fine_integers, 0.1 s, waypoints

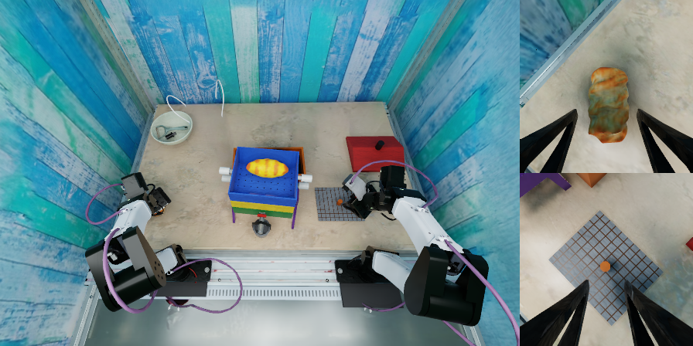R 225 -275 60, 36 35 -87, 71 -71 1, 43. L 221 443 36, 36 32 -88, 68 -74 1, 80. Camera -108 22 852, 49 3 -87, 1 -100 -2
22455,-27452,6031,-26445,-10962,-7094,4318,22108,44320,3643,-26862,-10466,-6950,8006

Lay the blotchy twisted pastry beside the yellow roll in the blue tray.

22453,-27466,6103,-26464,-10951,-7067,4412,23054,45041,2565,-26858,-10215,-7327,8032
